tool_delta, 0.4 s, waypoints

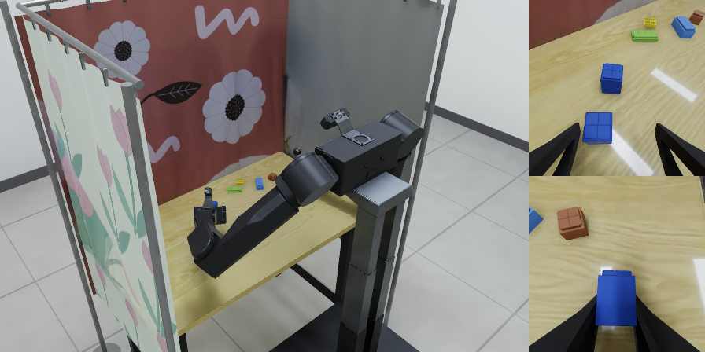R 148 1235 1796, -42 77 48, 76 1 65, 31. L -203 1210 1507, 4 56 83, 100 -5 -2, 75. Camera 1269, 0 56 83, 100 0 0

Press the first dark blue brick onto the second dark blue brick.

R545403490523542482469 L591541535458510471482
